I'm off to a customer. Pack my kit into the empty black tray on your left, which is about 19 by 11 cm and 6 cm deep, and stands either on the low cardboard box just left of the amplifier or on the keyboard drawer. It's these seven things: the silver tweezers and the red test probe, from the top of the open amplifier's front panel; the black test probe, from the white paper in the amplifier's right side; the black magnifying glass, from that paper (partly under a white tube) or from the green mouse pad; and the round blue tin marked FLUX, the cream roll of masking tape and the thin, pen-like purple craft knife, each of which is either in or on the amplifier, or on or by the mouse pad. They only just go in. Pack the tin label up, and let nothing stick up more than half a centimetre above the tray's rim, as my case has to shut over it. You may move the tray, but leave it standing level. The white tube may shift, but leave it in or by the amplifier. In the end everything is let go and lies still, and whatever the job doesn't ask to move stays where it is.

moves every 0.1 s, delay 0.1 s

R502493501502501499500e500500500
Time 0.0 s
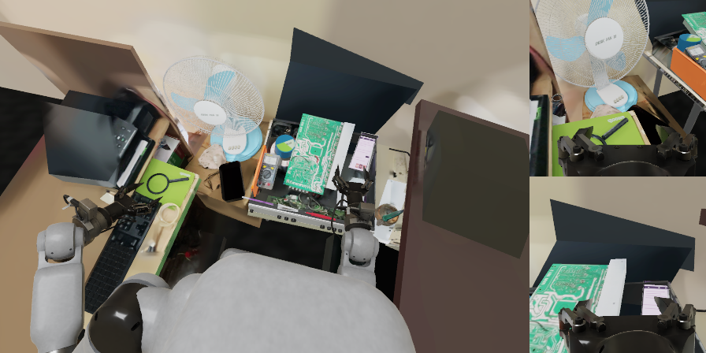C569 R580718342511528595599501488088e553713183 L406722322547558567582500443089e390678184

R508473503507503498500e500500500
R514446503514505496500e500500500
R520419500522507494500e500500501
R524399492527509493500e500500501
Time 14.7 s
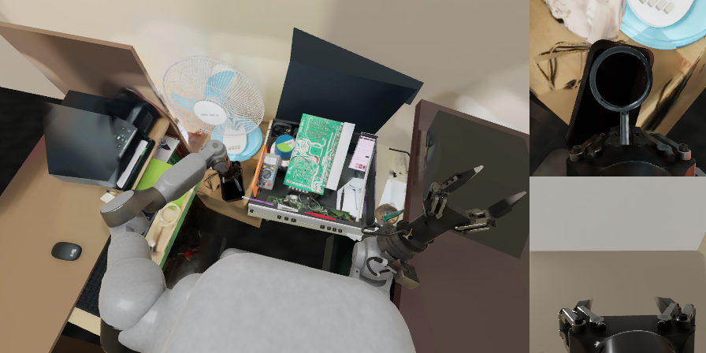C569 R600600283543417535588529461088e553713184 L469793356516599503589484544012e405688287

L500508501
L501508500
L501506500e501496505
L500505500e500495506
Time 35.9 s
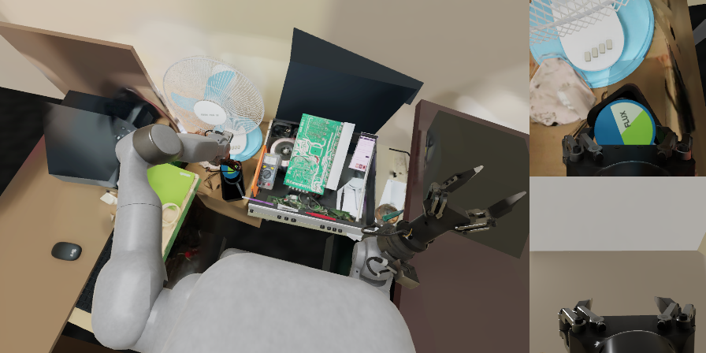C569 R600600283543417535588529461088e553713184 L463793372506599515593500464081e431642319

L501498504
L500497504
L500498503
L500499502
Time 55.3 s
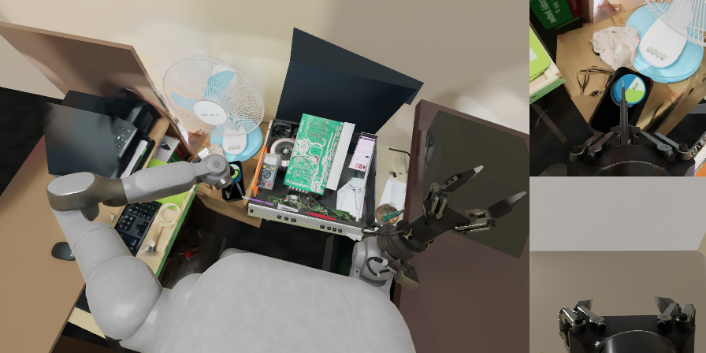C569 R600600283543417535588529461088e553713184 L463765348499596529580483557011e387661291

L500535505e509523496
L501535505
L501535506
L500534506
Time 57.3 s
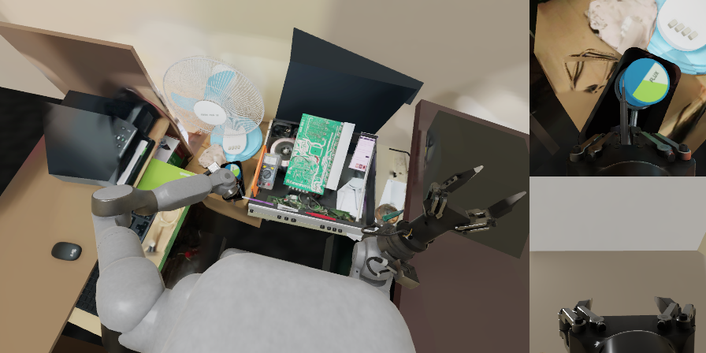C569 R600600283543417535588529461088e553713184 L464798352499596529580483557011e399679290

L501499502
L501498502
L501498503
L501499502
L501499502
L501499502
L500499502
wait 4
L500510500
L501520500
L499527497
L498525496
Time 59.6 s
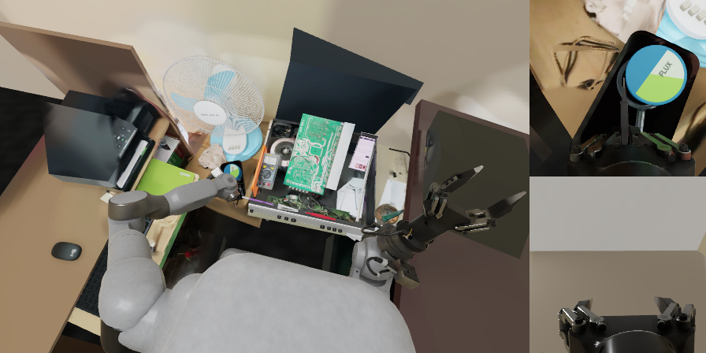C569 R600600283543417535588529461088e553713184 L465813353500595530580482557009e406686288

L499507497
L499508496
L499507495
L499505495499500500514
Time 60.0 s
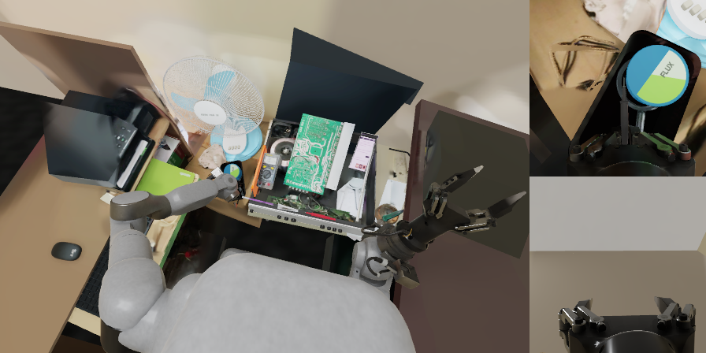C569 R600600283543417535588529461088e553713184 L464814354500595530580482557010e406687288

L499505494499500500511
L499504495499500500508
L500502497
L500502497
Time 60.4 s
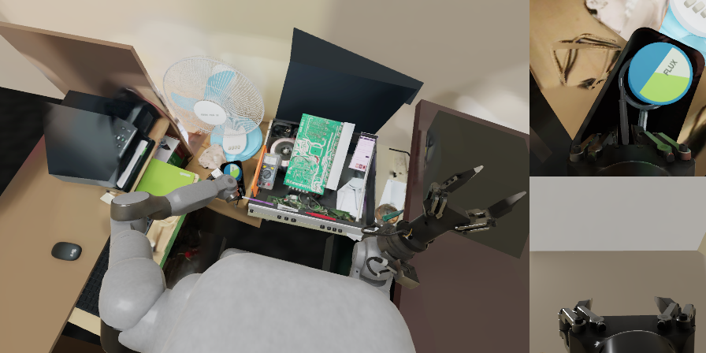C569 R600600283543417535588529461088e553713184 L464815353500596530580482558019e406687288

L500502497
L500501498
hold
hold
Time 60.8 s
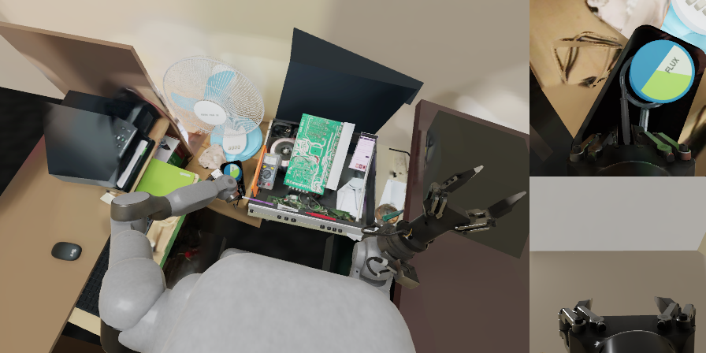C569 R600600283543417535588529461088e553713184 L464815352500596529580483558019e405686288

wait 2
L500491499
L500482497
L500467499
L501456500
L503446501
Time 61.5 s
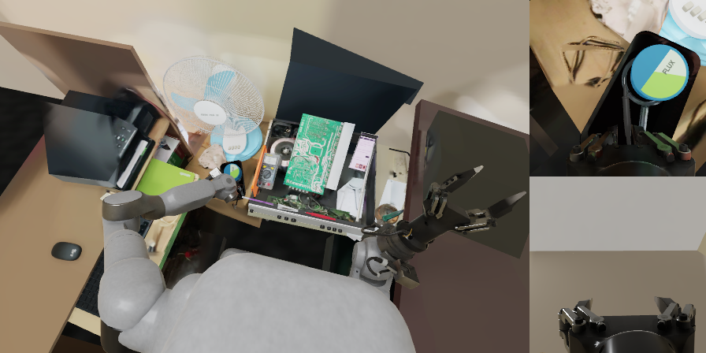C569 R600600283543417535588529461088e553713184 L463805350499596528580484558019e400683287

L503442499e476483494
L503439498e476485491
L503439495
L503439495
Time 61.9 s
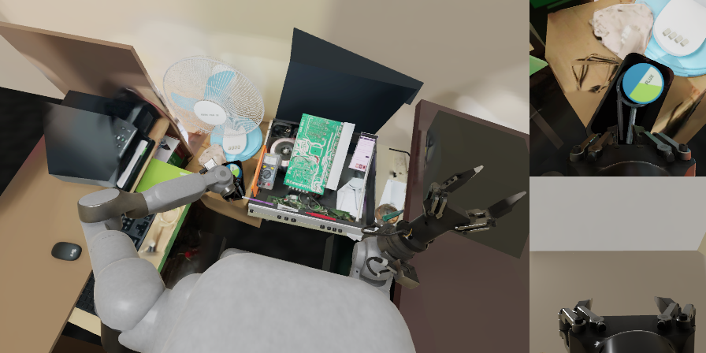C569 R600600283543417535588529461088e553713184 L463779348499596528580484558019e390674286

L503438497
L503439497
L503441496502502500500e487484496
L508449494502506500500e491487498
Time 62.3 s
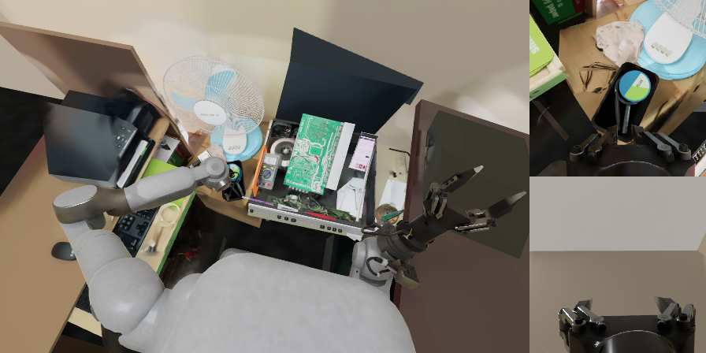C569 R600600283543417535588529461088e553713184 L463758345499596528580484557019e385667286

L513458493501510500500
L517469490501515501507
L520475490502518501507
L521479487501519501505
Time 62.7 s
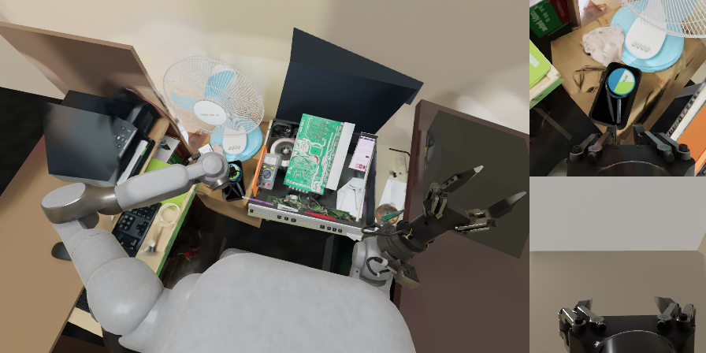C569 R600600283543417535588529461088e553713184 L470745341504596529590484540025e383663287

L521480488501519502500
L521480488501519502500e504487512
L523481488501520502500e505485513
L522481489502520502500
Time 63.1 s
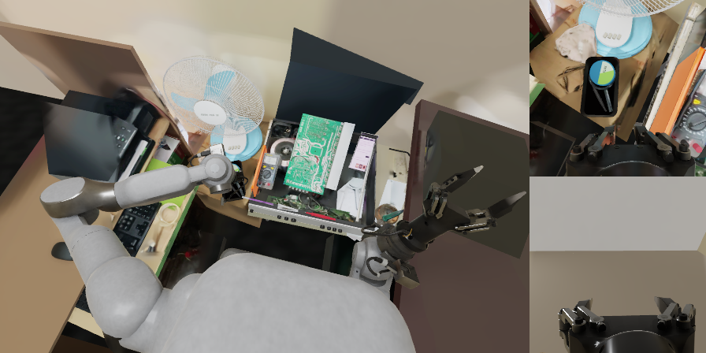C569 R600600283543417535588529461088e553713184 L478738335509596528598487513026e385660290

L523481488502520502500
L522483488501519502500
L523484488501519502500
L523488489502519502500e511485516
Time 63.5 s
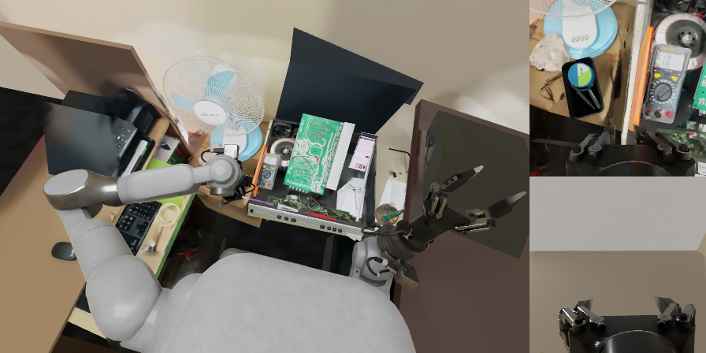C569 R600600283543417535588529461088e553713184 L487732330514596525598490485026e388656295

L523491488502520502500e512483517
L521495489502520502500
L523497489501520502500
L523499489501519502500e516487516
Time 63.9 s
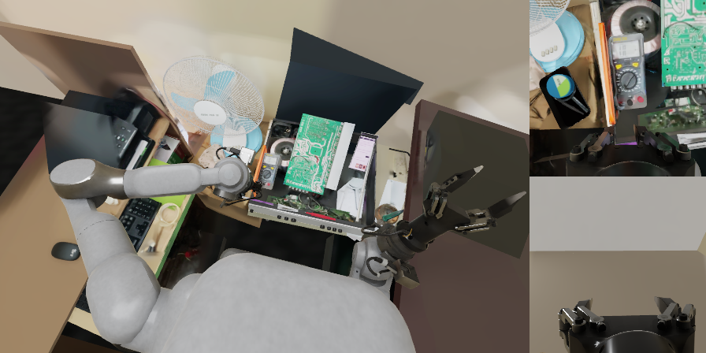C569 R600600283543417535588529461088e553713184 L497730324518596522590493457026e394652301

L523499490502519502500e517482518
L520499492502519503500
L522499491502519502500
L522499492502519501500
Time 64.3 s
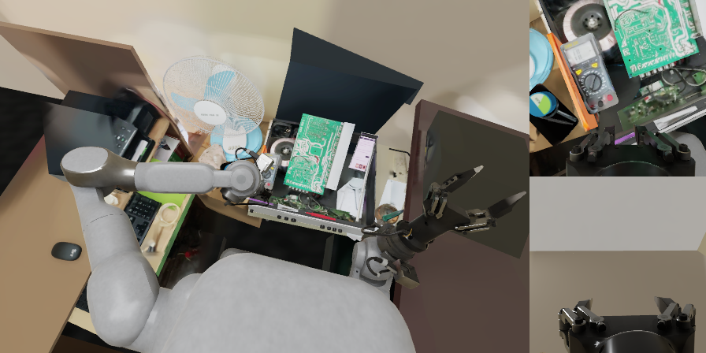C569 R600600283543417535588529461088e553713184 L506730319521596519574497433026e401647307

L522499490501519502500e522472518
L522499491501519502500e530445523
L520498496503520502500
L518500497503519503500
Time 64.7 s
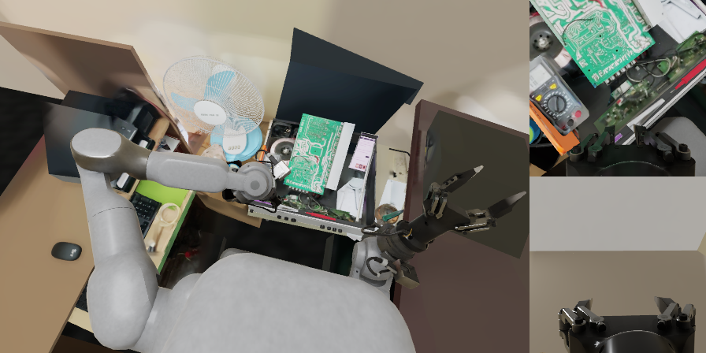C569 R600600283543417535588529461088e553713184 L518730313525596511549498413026e414631314

L519500495502519503500e541443511
L519499495502519502500e542447507
L519498498503519502500
L520498497503519501500
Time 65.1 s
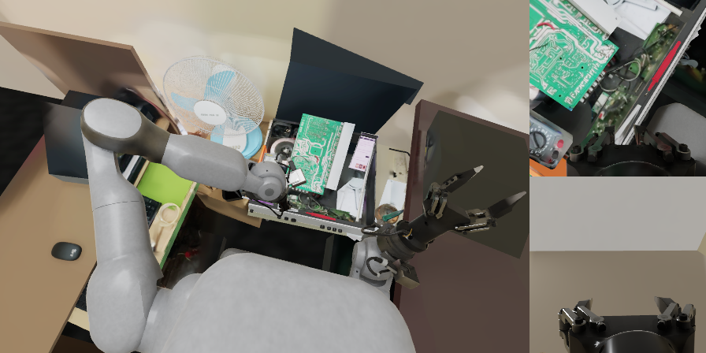C569 R600600283543417535588529461088e553713184 L527730308526596506522500403026e429613317

L522498495502519501500e537469498
L521496495501519501500e536470496
L520494498502517500500
L513496501501510500500
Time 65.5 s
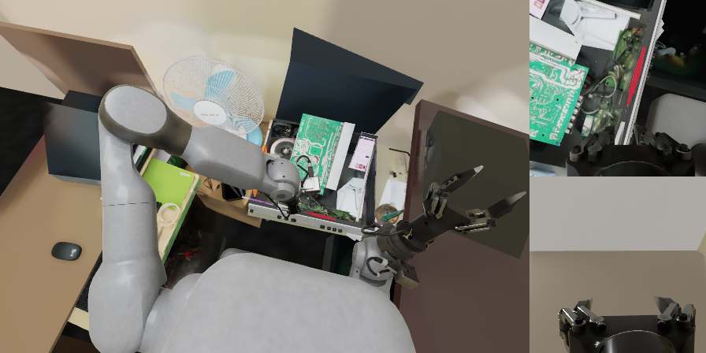C569 R600600283543417535588529461088e553713184 L534729305526597500499501400026e441604317

L511497498500509500500e521480494
L512495498501509500500e525474491
L509495502502508500500
L508497502501507500500
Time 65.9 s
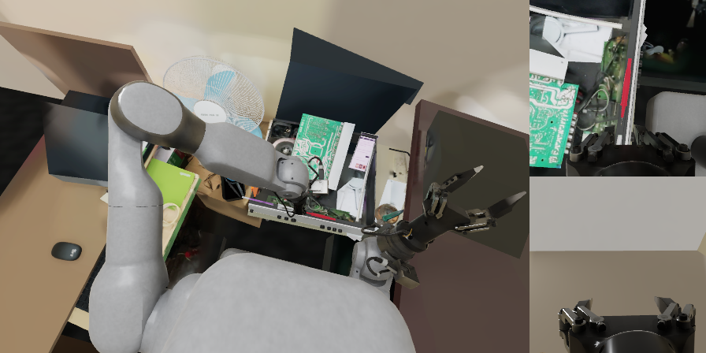C569 R600600283543417535588529461088e553713184 L538728303526597497486500401026e449598314

L506498501501505500500e517483492
L506497500501504500500e518481490
L503497502501504500500
L505497502500504499500
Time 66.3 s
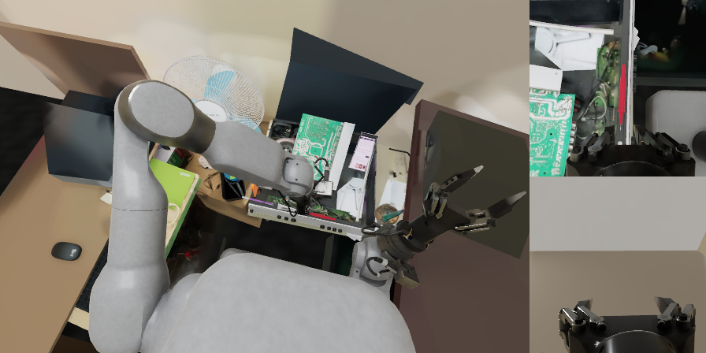C569 R600600283543417535588529461088e553713184 L540727302526597495479500402026e454594312

L505498501500504500500e509493495
L505498501e510492495
L503498502
L502498502
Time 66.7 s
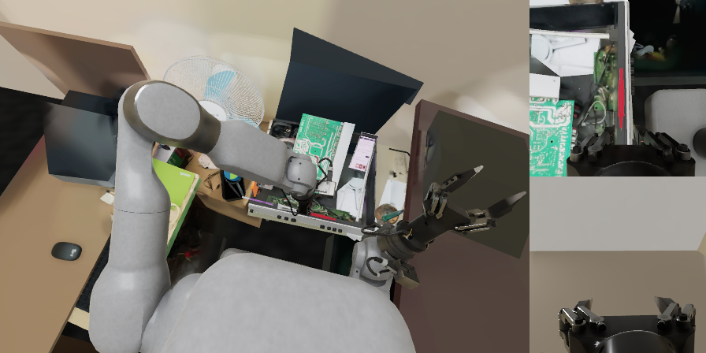C569 R600600283543417535588529461088e553713184 L542727302525597494476500403026e457593311

L501499502
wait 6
L508506498500502499500
L516513497
L516517495500502500500
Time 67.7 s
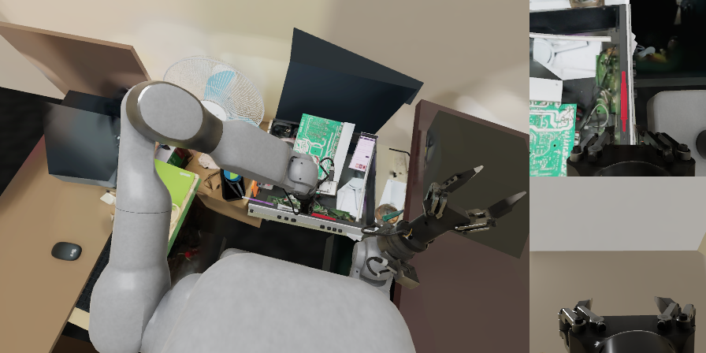C569 R600600283543417535588529461088e553713184 L545729302526596494474501403026e459594311

L513516496
L510513497
L507510498e504514505
L505509499e501514505
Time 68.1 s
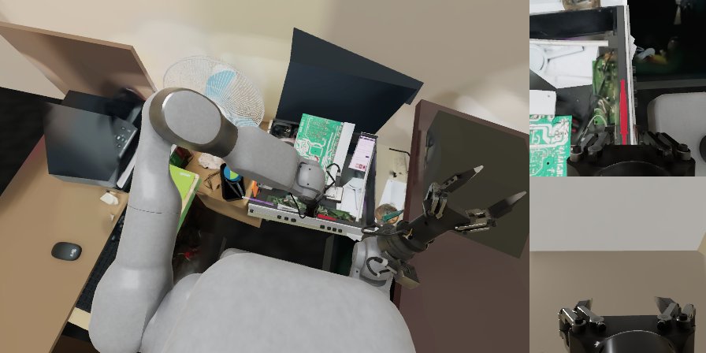C569 R600600283543417535588529461088e553713184 L549734301526596494473501404026e464599313

L504508499
L502507499
L502506499
L501506499
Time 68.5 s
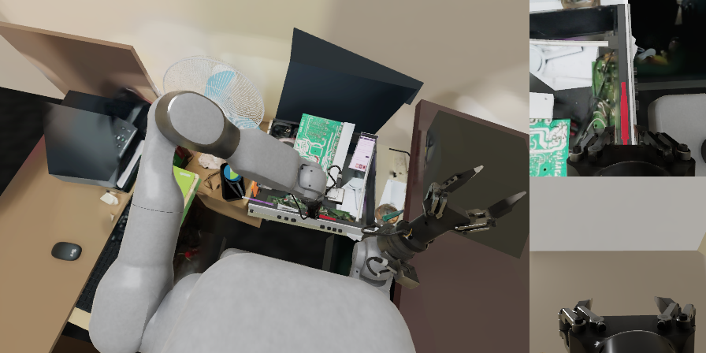C569 R600600283543417535588529461088e553713184 L550737301526596493473501404026e465602314

L501505500
L501505499
L501506499
L500504499500501500474e498508503
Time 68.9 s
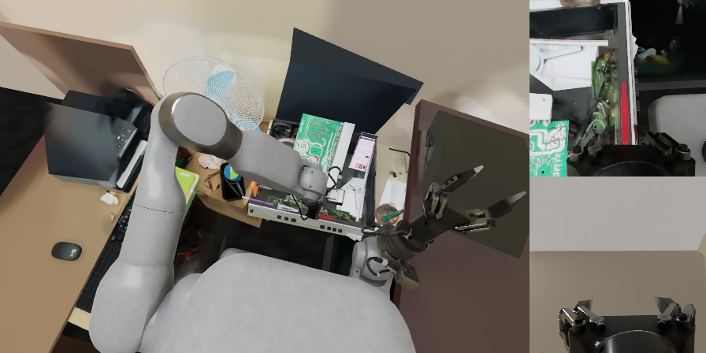C569 R600600283543417535588529461088e553713184 L551739301526596494473501404021e465604314

L500502500500501500474e497506503
L501501499499500500485
L500501499499500500492
L500500499500500500492
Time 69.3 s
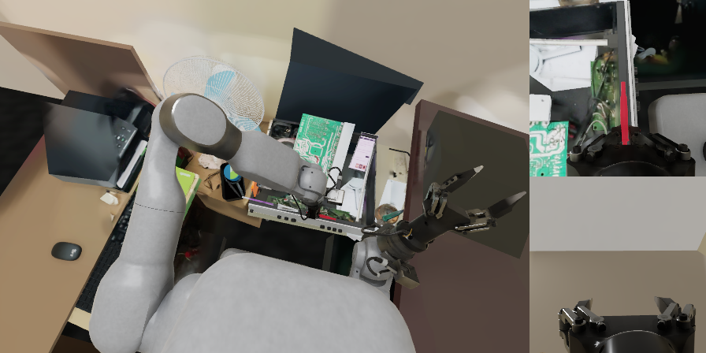C569 R600600283543417535588529461088e553713184 L551739301526596493472501404009e465605315

L500500499500500500492
hold
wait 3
L499493499
L499486500
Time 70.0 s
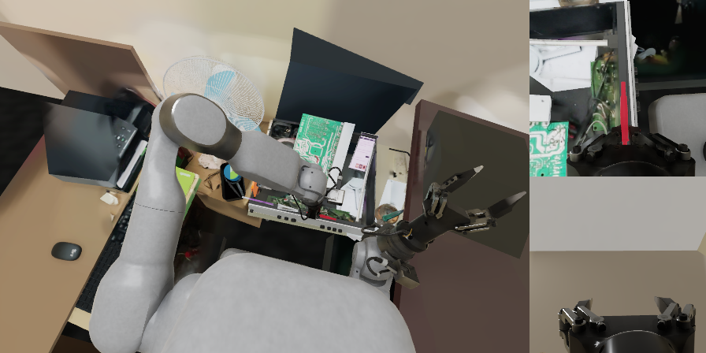C569 R600600283543417535588529461088e553713184 L550737300526596493472500404009e463603314

L494479503502496499492
L489476504503492499492
L479481504503488499492
L473487506504486499492
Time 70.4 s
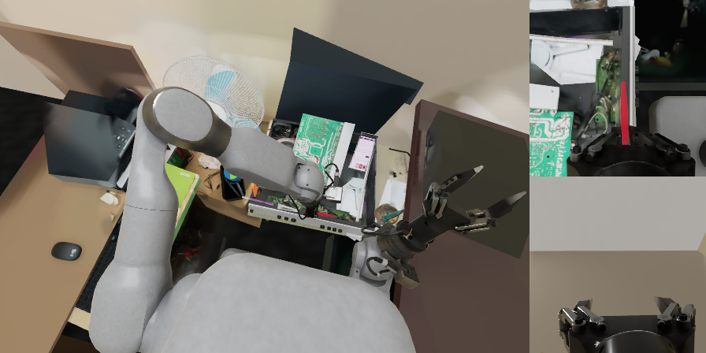C569 R600600283543417535588529461088e553713184 L546730302528596499484504401009e457599314

L467493507504484499492
L466496507504482498492e475489497
L465498507503481498492e476490497
L464499508503482499492
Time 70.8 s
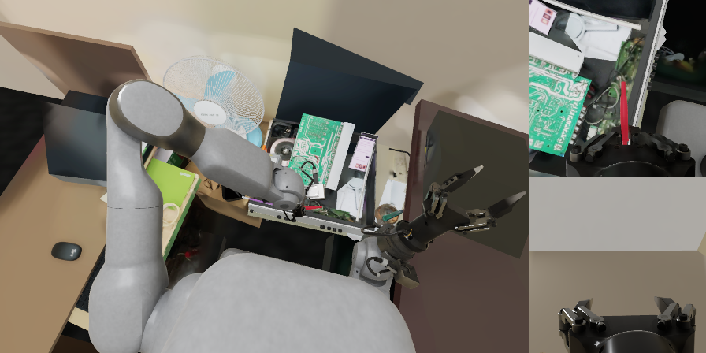C569 R600600283543417535588529461088e553713184 L531728306528595513514509401009e444596314

L465499510502482498492
L466498510502481498492
L466498512501481498492
L467499511500482498492e466507498
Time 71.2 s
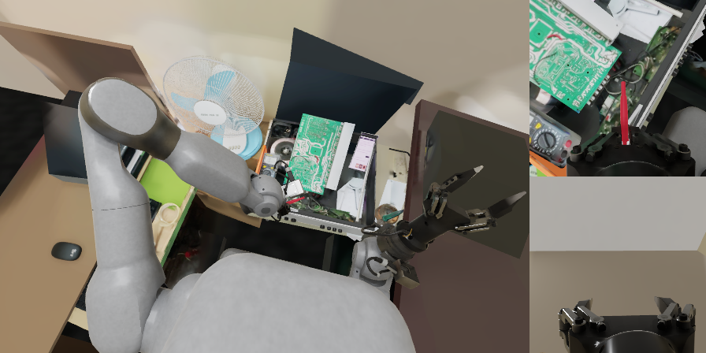C569 R600600283543417535588529461088e553713184 L520728310527594521537510408009e434596313

L467499513500481498492e465509497
L469500511499480497492
L469500513499480498492
L468500514499481498492
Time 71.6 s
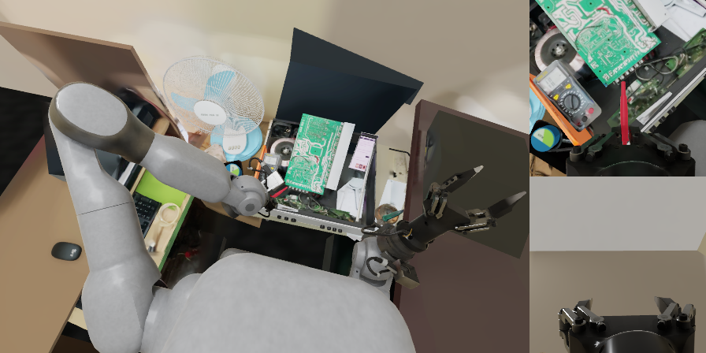C569 R600600283543417535588529461088e553713184 L506727316523593527562508422009e421599311

L470499515499481498492e469510493
L470499515499480499492e469512492
L473501515498480498492
L473501515498481498492
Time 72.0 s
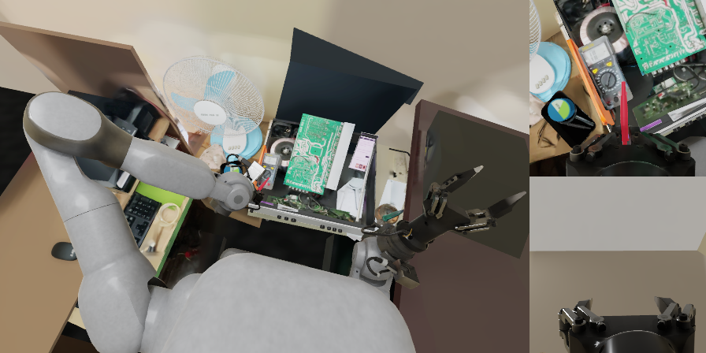C569 R600600283543417535588529461088e553713184 L494727321517594531581504442009e410602308

L472503518498480499492
L472506519498480500492
L473511520498481500492e482519496
L473515519498481500492e482525497
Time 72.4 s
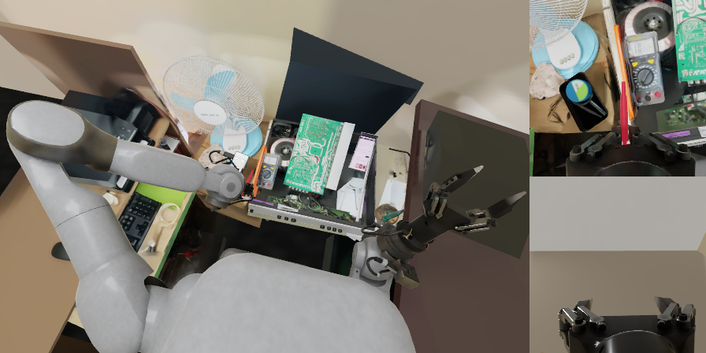C569 R600600283543417535588529461088e553713184 L483730328509595531594502466010e403607306

L475519518498480500492
L476520519498480501492
L475521519498480502492
L475521520498480502492e490530500
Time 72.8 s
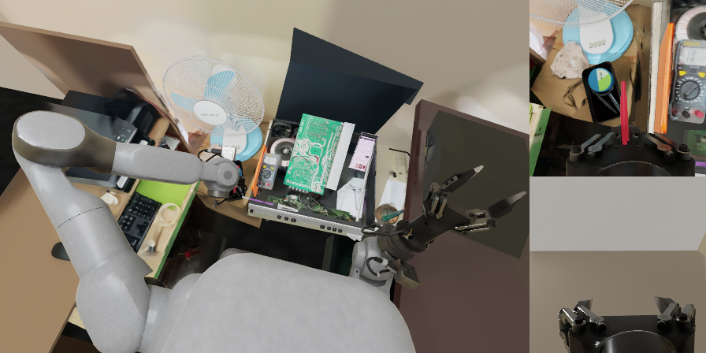C569 R600600283543417535588529461088e553713184 L473738335500596529600502494010e399615306

L475521520498481502492e489535499
L477521520498480502492
L479524519499482503492
L482527519500485503492e501533502
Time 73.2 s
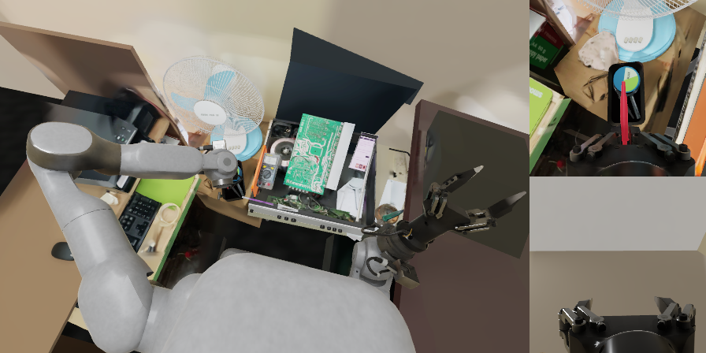C569 R600600283543417535588529461088e553713184 L464747342490596525598505521010e397626306

L485526514499488502492e496537498
L491530509499492500492
L494533508500497500492
L495535506e503531499
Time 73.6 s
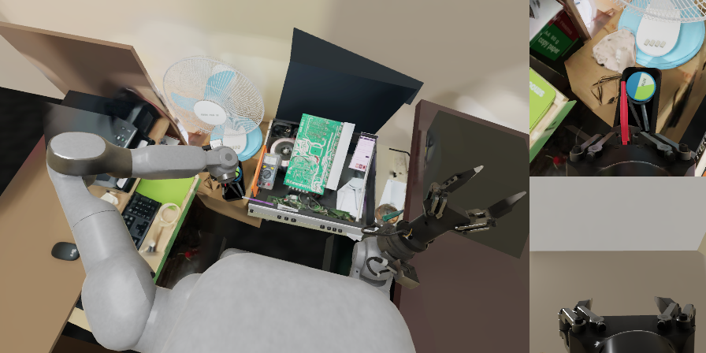C569 R600600283543417535588529461088e553713184 L460759347486596523595506531010e398637307

L494536505e502535496
L496538503
L497537504
L496536505
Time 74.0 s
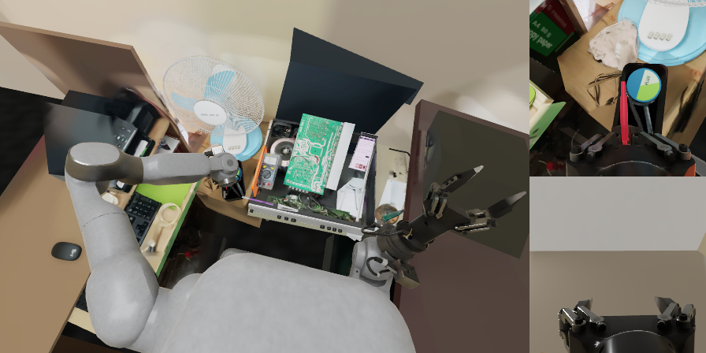C569 R600600283543417535588529461088e553713184 L459773349486596523595506531010e400648306

L494537505e507531495
L495535505e506532493
L497522502
L499517503
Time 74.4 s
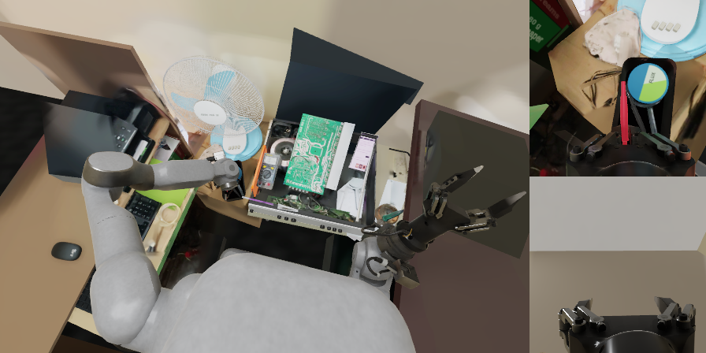C569 R600600283543417535588529461088e553713184 L457786350485596522595507531010e403657305

L499517505
L498518503
L497515503
L498509502e502510497
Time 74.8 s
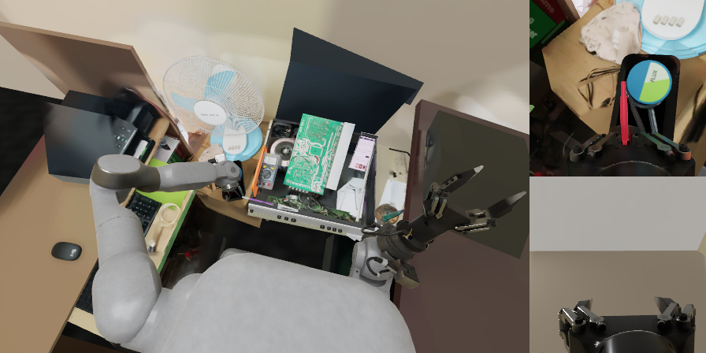C569 R600600283543417535588529461088e553713184 L458792351486596523595507532010e405661305

L498507501e501510496
L498507501
L498507502
L500506503
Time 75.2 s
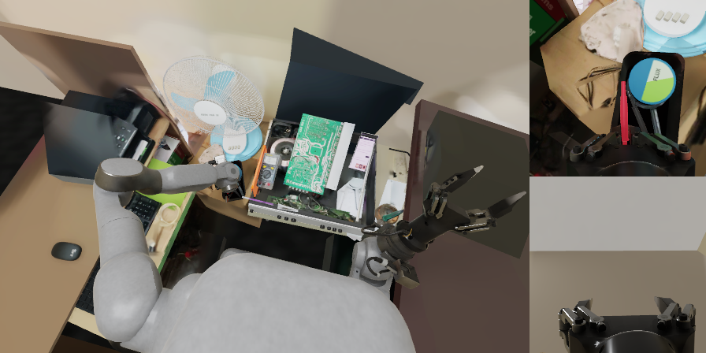C569 R600600283543417535588529461088e553713184 L457795351485596523595507532010e405664304

L500505502
L499505502
L499504502
L499503502
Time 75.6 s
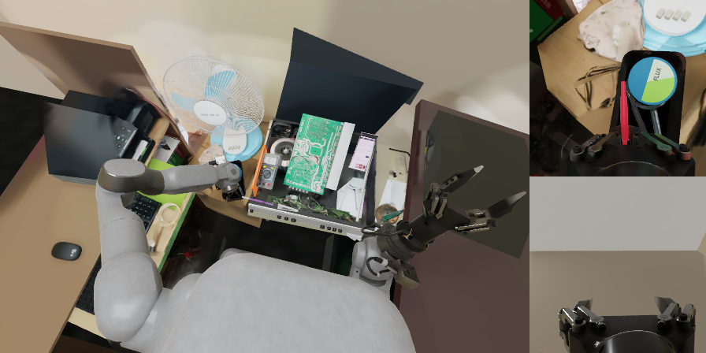C569 R600600283543417535588529461088e553713184 L457797352486596523595507532010e406665304

L500503501
L500502501
hold
hold
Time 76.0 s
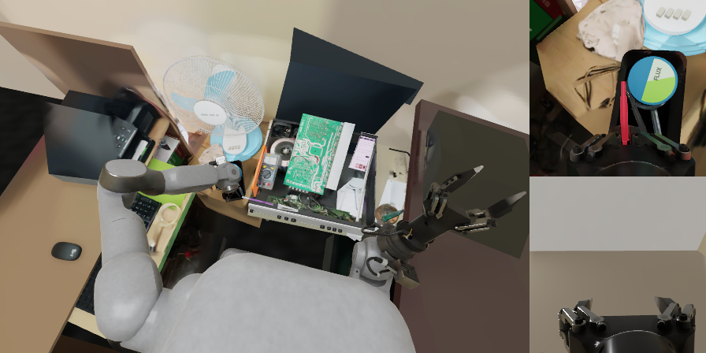C569 R600600283543417535588529461088e553713184 L457798352485596523595507532010e408667304

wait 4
L501509502500498501492
L502518504500495501492
L501523502500496500492
L498522501
L497519500
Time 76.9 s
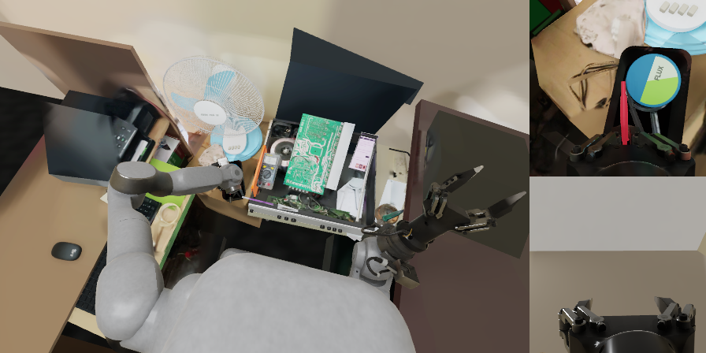C569 R600600283543417535588529461088e553713184 L457805353484596522593507535010e412670304

L499514500
L499511500e504511495
L498510500e503510495
L499509498
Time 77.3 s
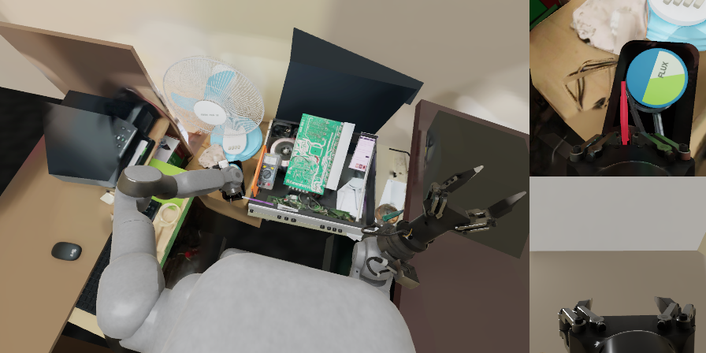C569 R600600283543417535588529461088e553713184 L457811353484596522593508535010e414674303

L500506500
L500505500
L500504500
L500505500
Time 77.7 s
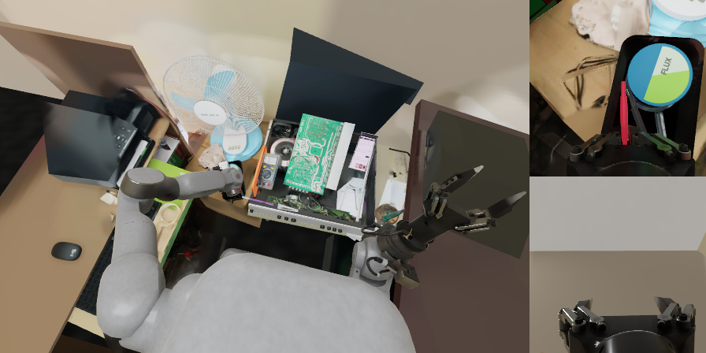C569 R600600283543417535588529461088e553713184 L457813353484596522593507535010e415676302

L499506500
L499504500
L499502500500500500514
L500501499500500500509
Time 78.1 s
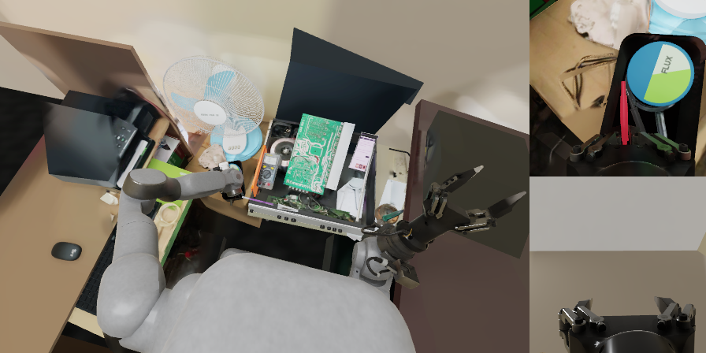C569 R600600283543417535588529461088e553713184 L457814353484596522593507535011e416676302

L500501499500500500506
hold
hold
hold
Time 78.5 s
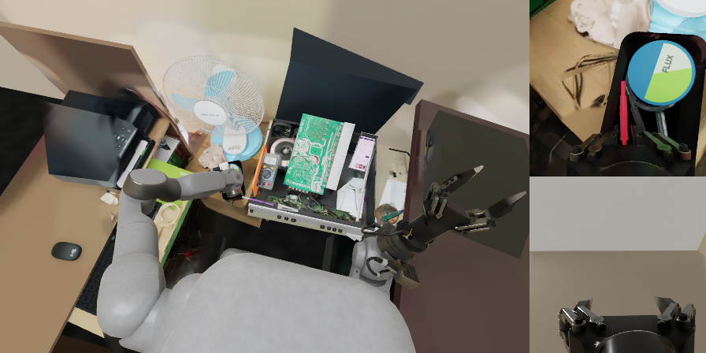C569 R600600283543417535588529461088e553713184 L457814353484596522593507535018e415676302

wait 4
L501491499
L501482498
L502470501501501500500
L503464502501502500500
L504468506501507499540
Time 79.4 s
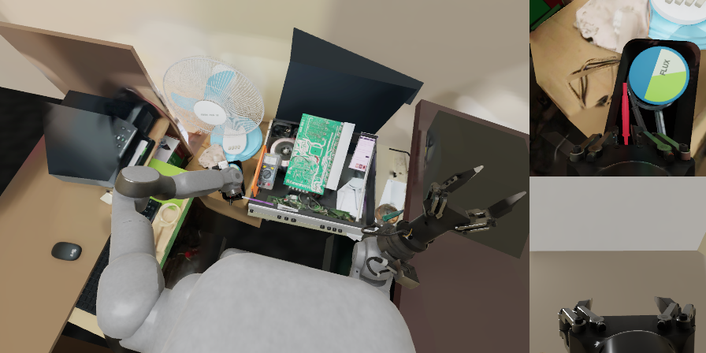C569 R600600283543417535588529461088e553713184 L457805352483596523594508534018e411672303

L504475509502511498540e482487498
L502486511502515498540e484491496
L503494512502518497540
L501497513503519498528
